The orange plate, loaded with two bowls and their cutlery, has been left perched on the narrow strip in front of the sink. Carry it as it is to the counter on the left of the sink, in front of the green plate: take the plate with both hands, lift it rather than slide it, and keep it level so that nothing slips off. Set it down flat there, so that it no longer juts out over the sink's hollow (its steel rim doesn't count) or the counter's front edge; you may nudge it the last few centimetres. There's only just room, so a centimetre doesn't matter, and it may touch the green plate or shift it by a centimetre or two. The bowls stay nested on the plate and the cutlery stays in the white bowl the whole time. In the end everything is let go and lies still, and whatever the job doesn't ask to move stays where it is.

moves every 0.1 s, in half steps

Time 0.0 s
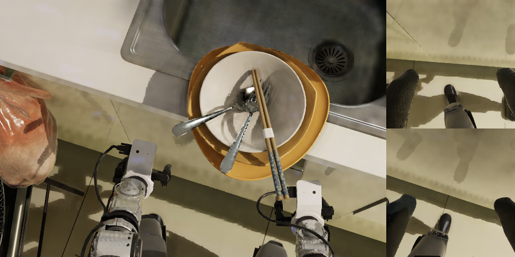C574 R560785289507580560600494496077e551708237 L478777306514578560598499479078e471702253

R498494496503492494500 L496496502506508503495
R495490495505484489500 L493490505511516507495
R492470497514468478486 L491476509524532513486
R488456499519456470486 L491460513533544520488
R483434496523446459478 L501440512543554527480
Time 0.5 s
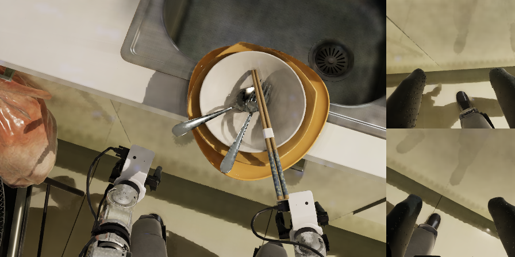C574 R557782284505576565597481515061e551710224 L475774306519571568592511463060e467704245

R480418498529440452484 L511424509548560533485
R474400501530438450477 L526408499553562536477
R470390502532438450484 L537398492553560538483
R468378502534442448478 L548388482555556542479
R468372500534444448485 L554382478555552544486
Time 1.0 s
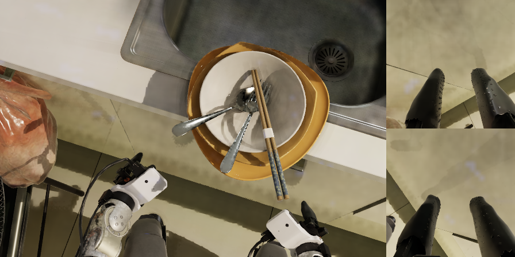C574 R552762281497561579567442547025e557707206 L480755302533552579560553440025e458705228

R468362502536446449492 L559378469554550546493
R468356502538446449500 L560374463554546548500
R468352504539446451500 L564370458554544550500
R470350503541446451500 L566368458556542552500
R476358505539450455500 L564376460552540550500
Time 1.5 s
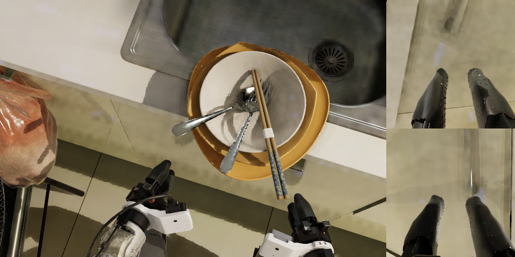C574 R545733280480542589518413545021e568697197 L493729292546535582513588455021e453701215

R478368505540452459500 L560386461550536547500
R485390506534460468500 L549404468541530540500
R488408503531464474500 L539420473534524532500
R494432503522476483500 L526446483523516523500
R496452502517484490500 L516464486516512516500
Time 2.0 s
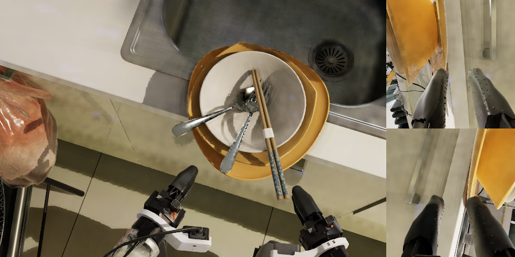C574 R542714280462529588487404526021e577688198 L503712287555526579482596480021e450698213

R500472504510494497500 L507482491507506509500
R502484502 L501490494
R504490500 L500496496
R504492500
R504494502
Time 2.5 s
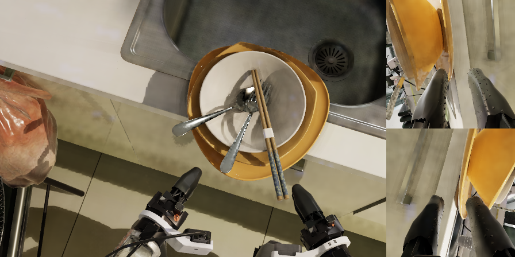C574 R541712280461527588486404523021e578687198 L504711286557526578479596483021e450698213

R504494502
R504496500
R502496500
hold
hold
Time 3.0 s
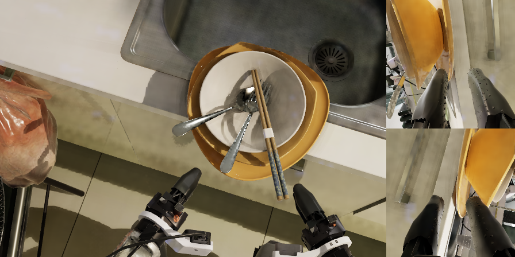C574 R542711280461526588486404522021e578687198 L504710286556526578479596483021e450698213

hold
hold
R494500517 L512502513
R486500532 L521504528498502498500
R479506545 L529510541
R477516547 L531518543
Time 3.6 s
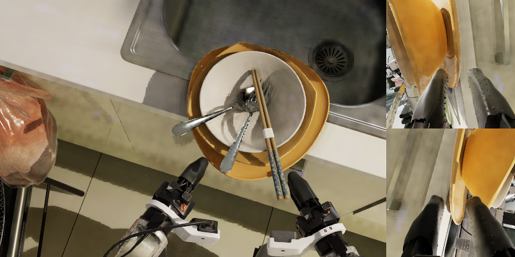C574 R539710286460525588487403522021e577692203 L507710291557525578479596484021e452701218

R481518543 L529518537
R484518534 L522518530
R490514521498500498492 L514512520498498500491
R494510515498500498492 L510510513498500500491
R497506508500500498483 L505506507498500500483
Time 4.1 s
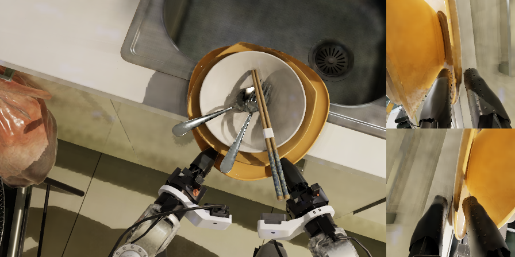C574 R536713292460527588487404524009e575697209 L511713296557526578479596482010e457704224

R497500506502500500487 L502502504500500500487
R498500504 L500502502500500500495
R498498504 L500500502500500500495
R498498504 L502500502500500500495
R498494504 L502496502
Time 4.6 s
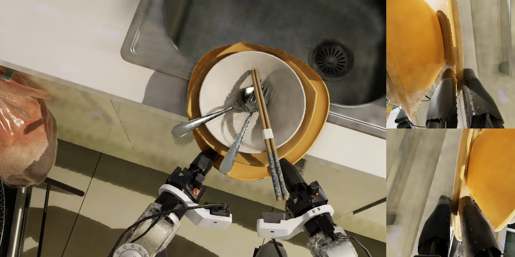C574 R536713292460527588487404524005e575697210 L511713297556527578479596482006e457704224

R498490502500500498497 L502492502498500500495
R498474502496500500497 L502476502496500500495
R498458502494500503497 L502460502494500501495
R498452502 L500450502496500500495
R498448504502500504497 L500444504
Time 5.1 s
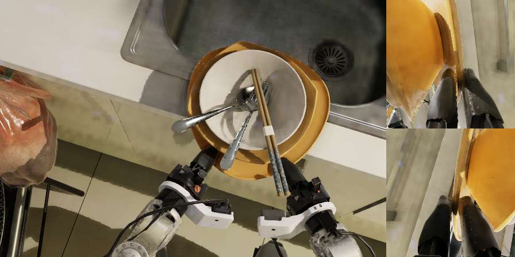C574 R536710292461533586487406531005e576697211 L511710296555535576475594475006e457705226

R499456506506500503497 L503454506505500495495
R501468506506500501497 L503468506505500495496
R501478506506500501497 L502476504505500495496
R501478506508500501497 L503476506507500495496
R501478508510500501497 L503476506509500493496
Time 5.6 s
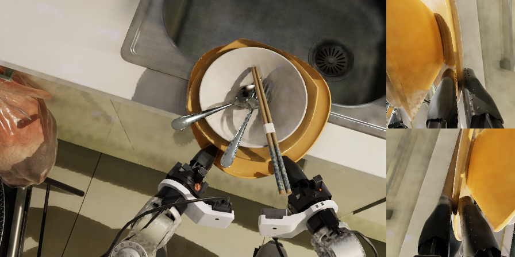C574 R536708292461534585487406532005e576696212 L511708296555536575475593474006e457705227

R501478508510500501497 L503478506509500493496
R501482506508500501497 L502480504507500495496
R500490504 L502486502
R500494502 L502492502
L502496500
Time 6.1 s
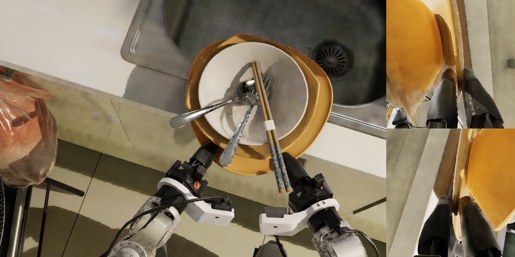C574 R536705293460531587487405528005e576697213 L511705297555533577477594476006e457705228

hold
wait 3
R489502507496498502497 L489498507498500500496
R478502517495498505497 L478498515496498502496
R451504532494496503497 L451496530496496502496
R434508542496494500497 L434500540496494502495
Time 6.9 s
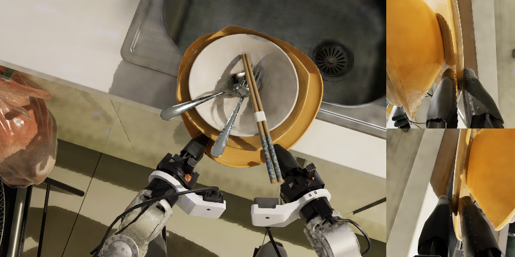C574 R532704296459531586489405529005e575699217 L507704300554532578478594476006e455704229

R416508554498492498497 L415498550498494500495
R406510559498490496497 L406500555496492500495
R398512560498490496497 L398500556496492500495
R398510560498490496497 L396500557496492498495
R396512559498490496497 L394502555498492498495
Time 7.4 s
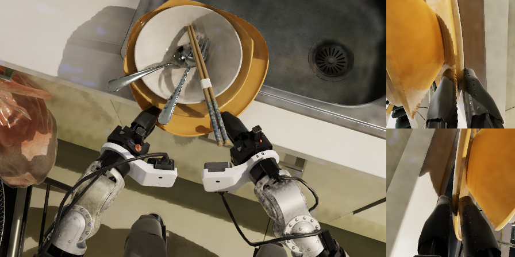C574 R510704311452531582488405529005e560704239 L485704313548534581479594473006e443697234

R394508559499488494497 L394498555498490498495
R392506557502488496497 L391496553500490498495
R392504555502488496497 L389492553500490500495
R393506551502488496497 L391494547500492498495
R397506546502488496497 L394496545500492498495
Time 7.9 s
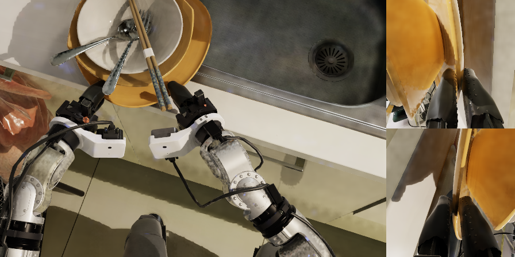C574 R488705324448532579485405529005e543699254 L463705324542534584481594472006e437689239

R412512539502490498497 L405502535500492498495
R423514531502490498497 L419504530500494500495
R440518521502492498497 L436508522500494500495
R452520516502494498497 L448508516
R465522508500494498497 L461512511
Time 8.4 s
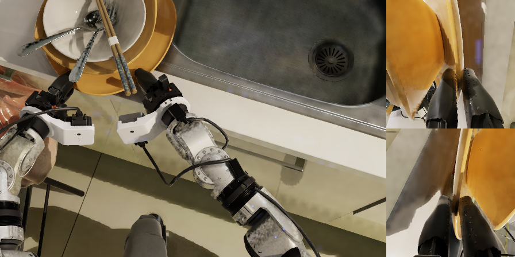C574 R475709330445533577483405528005e531691259 L450709329538535586483594470006e436685245

R474520505 L469508508
R484514500 L478504505
R488508499 L484500504
R490502497502496500514 L486496504
R490498497500496498513 L486494502
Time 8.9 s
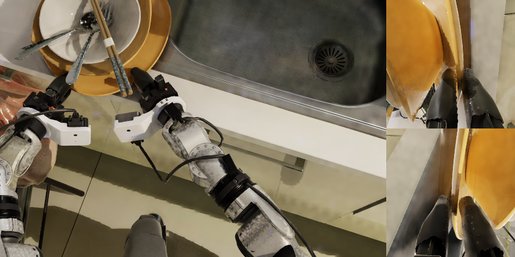C574 R474711332445530577485405526011e528688260 L449712330540534585482594471006e437685248

R489496495500496496509 L486490502
R491500491498496496500 L482488504
R494500487498496496500 L481486506500494500496
R496498482500494496500 L477484509500492500496
R503496473500494496500 L474484515502490500496
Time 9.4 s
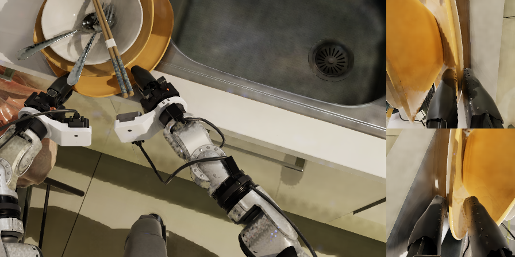C574 R475710331444531577486405527016e530690259 L449712330541535585482594471006e437685248

R510494467501494494500 L470484522502488500496
R520488461501494494500 L465486528502486500496
R526484461501494494500 L460486533502486500496
R526484467502494496509 L460488533504486500496
R523488471502494496509 L459490531504486500496
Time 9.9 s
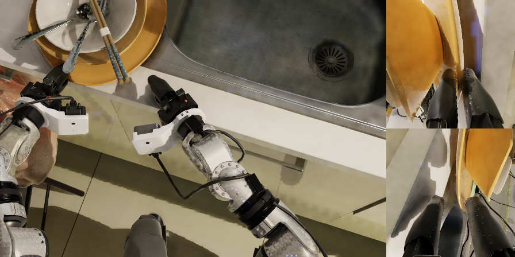C574 R483708325445530578486405527022e539697255 L446712335537535586483594469006e439683253

R514494480500494496507 L464492522502488500496
R508498485499494494500 L470494516502490500496
R501504490497494494500 L475492509502492500496
R497508490498496496500 L477492507502492502496
R493510491496496496500 L478492505500492502496
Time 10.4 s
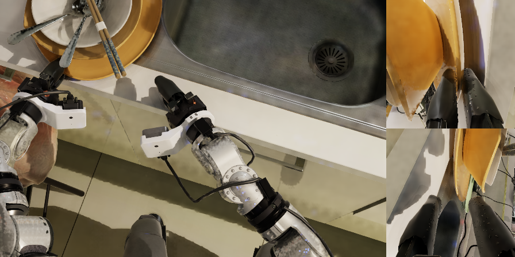C574 R485706324444530577485405526026e542698254 L445712337535534587484594470006e441681257

R493510493496496496500 L478490505500492502496
R493510493498496496500 L480490504500492502496
R495510493497496494500 L480490504500492500496
R495510495 L480490504502494500496
R496508496 L484492504
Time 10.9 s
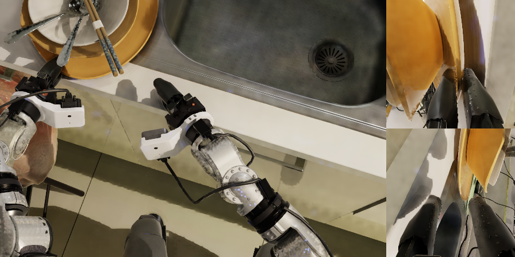C574 R485707323443531576483405527026e542699254 L443712337533535588485594469006e441681257

R498504498 L490494501
L498494502
L500494502
L502496502
L502494502
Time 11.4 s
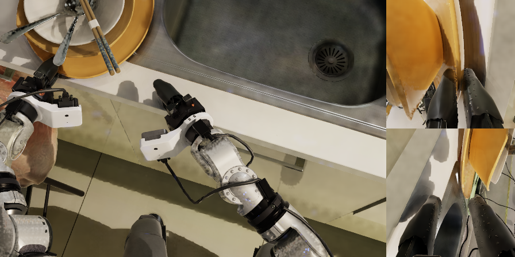C574 R485708323443532576482405527026e542699254 L442712337532535588485594469006e440681257

L502494502
L502496502
L502496502
L502496502
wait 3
L502498502502500500514
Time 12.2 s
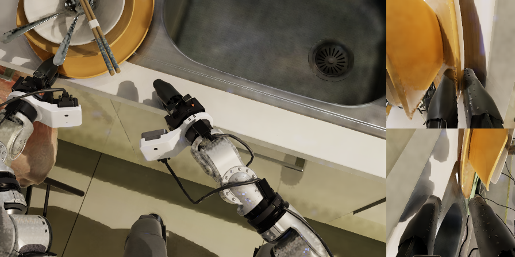C574 R485708323443532576482405527026e542699254 L442711338532534589485594470007e440681257

L502496502502500500512
L500502498496500500507
L497512492494498501500
L494510485
L491508477
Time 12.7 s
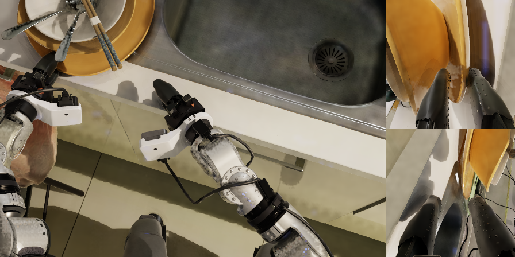C574 R485708323443532576482405527026e542699254 L442709337533532589485595472017e439681255

L485502461
L482494450
L479486440498500500508
L478488434496500500508
L481498444494500501513
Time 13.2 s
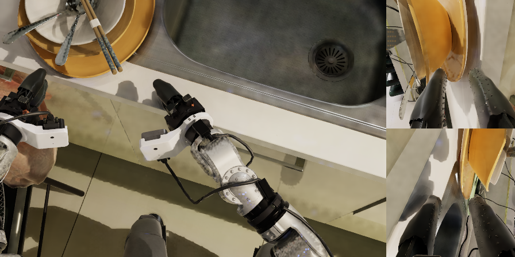C574 R485707323443532576482405527026e542699254 L438705326533531589485595473026e434682243

L487500455494498499509
L489510473492498501500
L490518481492496501500
L488522487490496501500
L488526487490496501500
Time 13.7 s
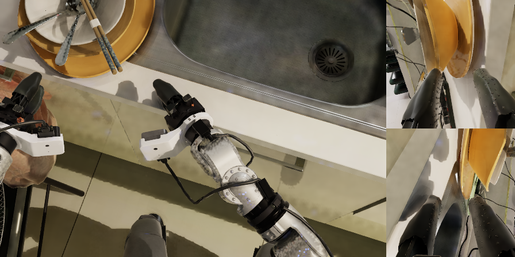C574 R485707323443532576482405527026e542698254 L438702323534529590485596475032e432681239

L488530487488496501500
L488530487490496503500
L491524489492498503500
L493516493494498503500
L496508496
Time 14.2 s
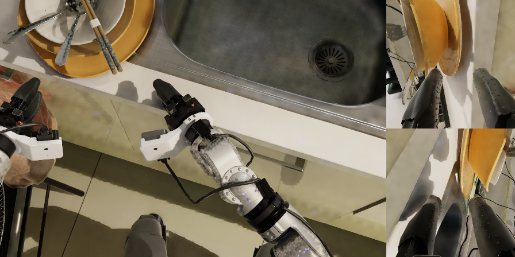C574 R485707323443532576482405527026e542698254 L436705322532533589485594471032e432681238

L498504498
hold
hold
hold
hold
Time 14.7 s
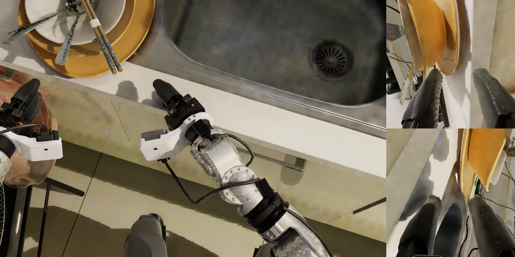C574 R485707323443532576482405527026e542698254 L436705322532533589485594470032e432681238

hold
hold
hold
hold
hold
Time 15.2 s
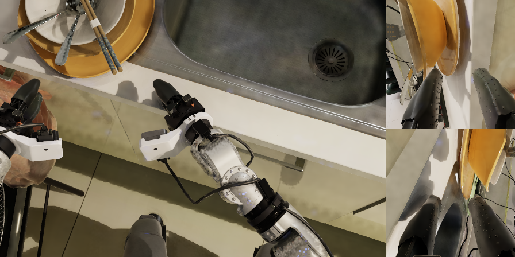C574 R485707323443532576482405527026e542698254 L436705322532533589485594470032e432681238

hold
hold
hold
hold
hold
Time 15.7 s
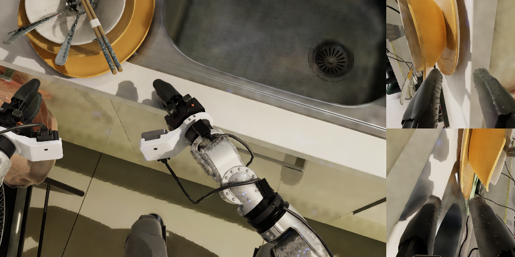C574 R485707323443532576482405527026e542698254 L436705322532533589485594470032e432681238

done
